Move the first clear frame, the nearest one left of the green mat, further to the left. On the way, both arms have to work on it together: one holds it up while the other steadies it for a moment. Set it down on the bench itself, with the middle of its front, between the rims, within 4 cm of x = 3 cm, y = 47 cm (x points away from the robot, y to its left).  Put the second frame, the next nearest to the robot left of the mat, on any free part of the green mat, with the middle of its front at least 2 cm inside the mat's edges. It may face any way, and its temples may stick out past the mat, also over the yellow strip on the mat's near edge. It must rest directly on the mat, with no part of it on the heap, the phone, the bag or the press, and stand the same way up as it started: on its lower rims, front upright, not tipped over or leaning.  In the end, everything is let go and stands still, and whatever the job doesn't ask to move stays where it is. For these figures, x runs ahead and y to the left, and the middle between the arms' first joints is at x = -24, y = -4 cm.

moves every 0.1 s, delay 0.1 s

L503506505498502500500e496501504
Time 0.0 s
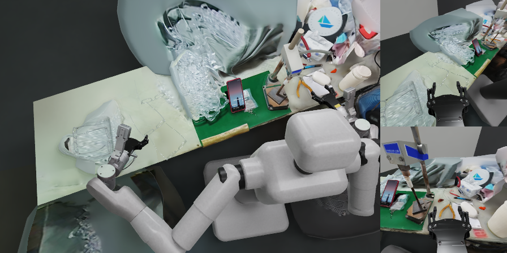C572 R655798392460529587591498542070e667777256 L444770328526558577595500468070e483737224

L510522516494506499500e485504515
L519540530488512499500e473506530
L526551538483517501500e464504544
L526552539479520506500e461498554
L519548533477520511500e464491559
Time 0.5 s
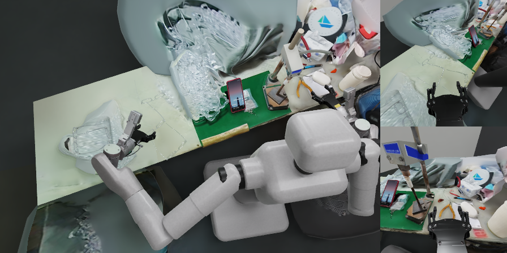C572 R655798392460529587591498542070e667777256 L451788339537573557588493452070e473737237

L507537526478519515500e470483559
L495525518480516518500e478478552
L488513510484511517500e486479540
L489504506491506511500e493485524
L494501502496502504500e497494510
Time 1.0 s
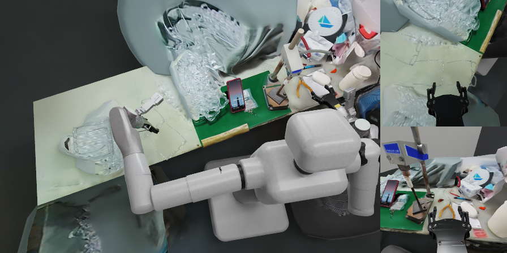C572 R655798392460529587591498542070e667777256 L452803348524595519574495432070e461730261

L497501500
hold
hold
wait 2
Le500501499
L500501500e500501499
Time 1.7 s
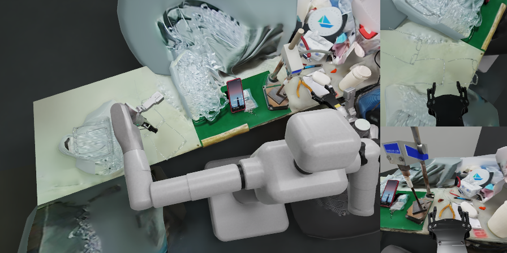C572 R655798392460529587591498542070e667777256 L451804348522596517573495432070e461729263

L501502500e500502499
L501504500e500502500
L502505501e500502501
L503506501500501501500e500503501
L504507501e500503502
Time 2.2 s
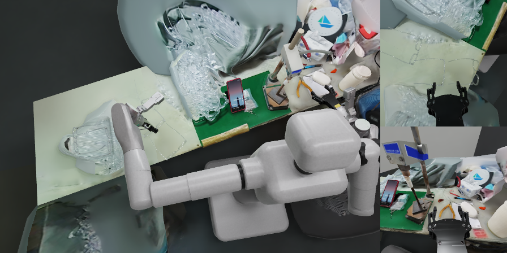C572 R655798392460529587591498542070e667777256 L451805348521596516573496432070e461729264

L504507502499501501500e500503503
L504508502e499503504
L504507504500501501500e500503504
L504506504500502501500e499502504
L504507503499502501500e499502505
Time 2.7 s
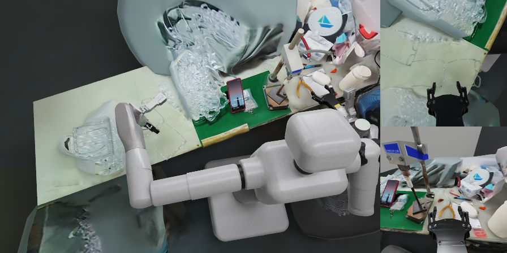C572 R655798392460529587591498542070e667777256 L452809349520597515572496431070e460730265

L503507504499502502500e499502505
L502505505e499501504
L503505505500501502500e499500504
L503506503499502502500e499500504
L502504503500502502500e499499504
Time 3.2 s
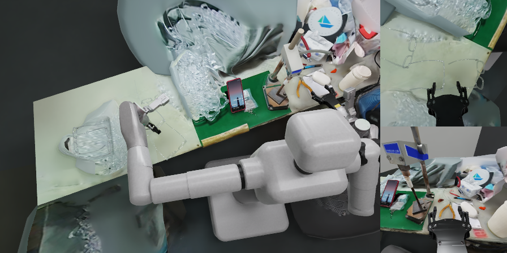C572 R655798392460529587591498542070e667777256 L453814350517598512571496430070e460731267

L500503504500502503500e499499504
L501504502499502503500e499499504
L501503503e499499504
L501503503500502502500e499499504
L500503502e500499504
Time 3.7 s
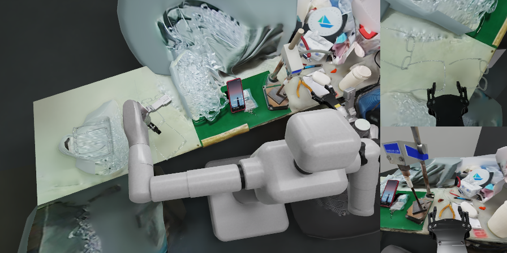C572 R655798392460529587591498542070e667777256 L453816350513599511570498428070e460730269

L500501502500501502500e500498503
L500501502e500498503
L500500501499501502500e500499503
L500500501e500499502
L501500502e500499502
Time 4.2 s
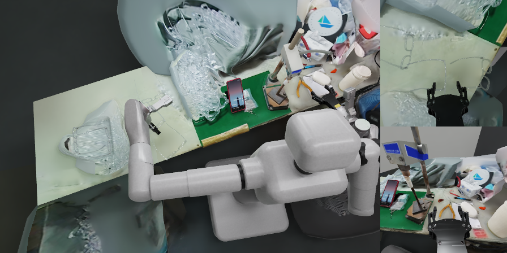C572 R655798392460529587591498542070e667777256 L452817350510599509569500428070e460730270

L502500502e500500501
L502500502
L502500501
L502500501
hold
hold
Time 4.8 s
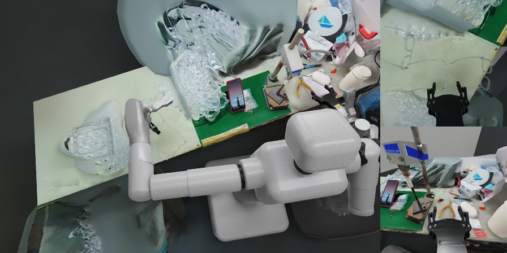C572 R655798392460529587591498542070e667777256 L452817350510599509569500428070e460730270

hold
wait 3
L502505502499500502492
L503510503497500503492
L506513503496500503484
L505514504496499504484
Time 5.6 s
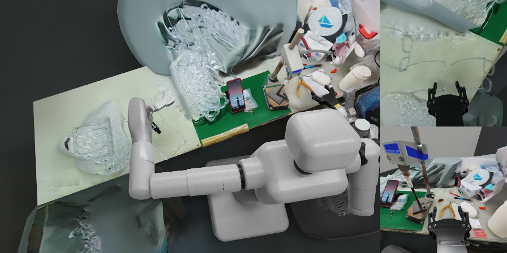C572 R655798392460529587591498542070e667777256 L453820351507600507568500427062e460732272

L504512503496499504484
L505512504496500503484
L503512504496499503484
L502509502498499502489
L500506501500499501495
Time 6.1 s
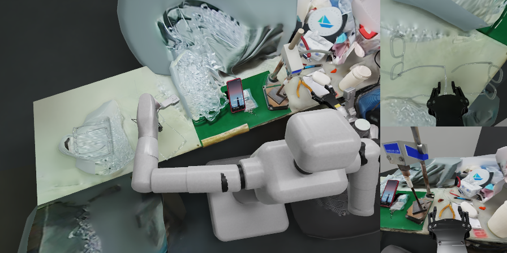C572 R655798392460529587591498542070e667777256 L456826353500600500569500427035e461738278

L498503499500499500484
L500502498499500500492e499496501
L499501498499500500484
L497498500500499500486
L496498500500499500487
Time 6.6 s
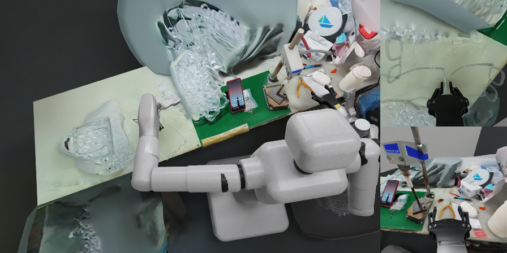C572 R655798392460529587591498542070e667777256 L456827353500600500569500427017e461738279

L496499499500499501491
L498500499500500501493
hold
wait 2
L501496498
L502491497
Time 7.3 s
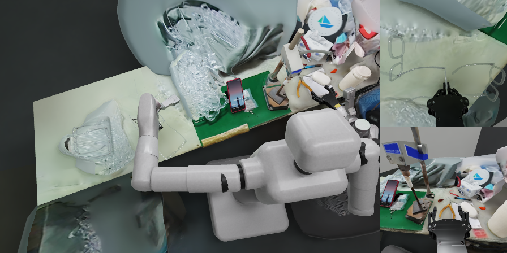C572 R655798392460529587591498542070e667777256 L456827353500600500569500428004e460737279

L502486499
L501484500
L500484501
L500484501
L501484501
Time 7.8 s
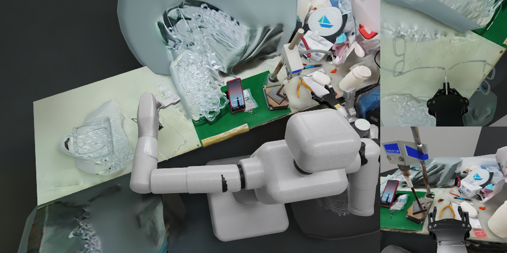C572 R655798392460529587591498542070e667777256 L456821351500600499569499427004e460735277

L501484501501502500497
L501484502501504500497
L501484502501504500497
L501484502501504500497
L500489502501503500497
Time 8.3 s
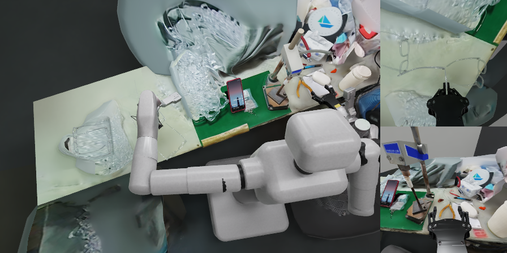C572 R655798392460529587591498542070e667777256 L457813351500600499565499424004e460732275

L502489502501507500497
L505487501500511500497
L505485502500512500497
L504482504501512501497
L503481504502512501497
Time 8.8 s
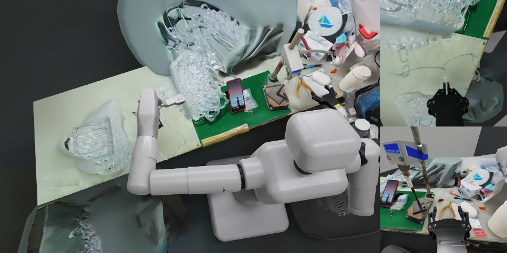C572 R655798392460529587591498542070e667777256 L459808351500600498552498415004e459727275

L504483503502511500497
L503485504502509500497
L502487504501508500497
L501492503501504500497
L500494504
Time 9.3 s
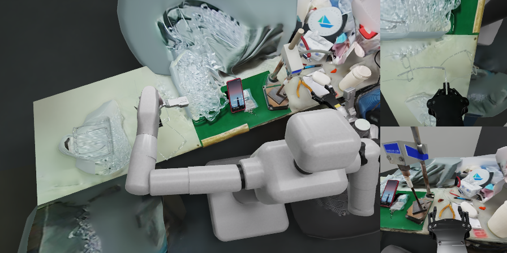C572 R655798392460529587591498542070e667777256 L461803351501600499538499407004e459722274

L501498503
L500499501
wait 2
L499499503501502501497e500499502
L496498510502506504497e500497504
L493496521505512508497e500496508
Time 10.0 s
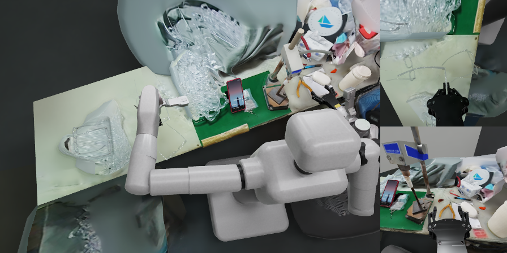C572 R655798392460529587591498542070e667777256 L460802352499600501536501407004e460721275

L493493531508518511497e500494511
L496490540509524514497e501492514
L502486549510530515497e501491518
L514483556511535515497e502490521
L526482559511539515497e503489522
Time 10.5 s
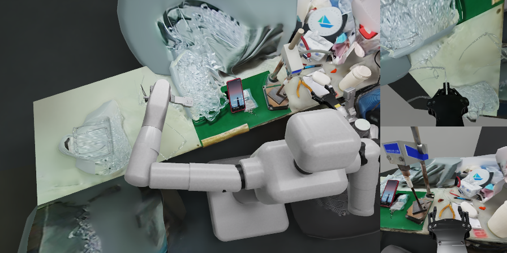C572 R655798392460529587591498542070e667777256 L458796373481595523492522403004e460717282

L543482558510543514497e504489525
L559485553509546513497e506489527
L573489544506549512497e507490528
L583496529502550511497e509491530
L589503513499550510497e510492530
